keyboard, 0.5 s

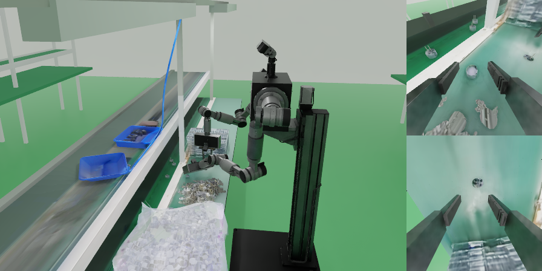R 26 917 2053, 0 100 1, -95 0 33, 44. L -81 925 1915, -40 56 73, 88 0 48, 45. Camera 973, 0 34 94, 100 0 0

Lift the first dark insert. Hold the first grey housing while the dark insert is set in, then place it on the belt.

R> a5 f19 s9 e1 x27 L> a5 f17 w3 x7
